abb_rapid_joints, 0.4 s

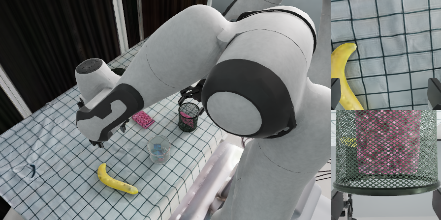R joints -29 25 31 -145 81 113 -30, 372 2 116, -5 98 -21, -100 -5 0, 85. L joints 22 2 -14 -140 0 141 -32, 477 312 153, 0 0 -100, -9 -100 0, 85. Camera 18 548 880, 42 -48 -77, -75 -66 -1
T_ROB_R: MoveAbsJ [-28.6,24.8,30.9,-145.2,81.4,113.3,-30.1], vmax, fine, tool0;
T_ROB_R: g_MoveTo 84.8;
T_ROB_L: MoveAbsJ [22.1,1.7,-14.3,-139.9,0.1,141.3,-32.3], vmax, fine, tool0;
T_ROB_L: g_MoveTo 84.9;

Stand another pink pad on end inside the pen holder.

T_ROB_R: MoveAbsJ [-25.3,17.5,34.7,-139.8,72.7,117.3,-23.1], vmax, fine, tool0;
T_ROB_R: g_MoveTo 85.0;
T_ROB_L: g_MoveTo 84.8;
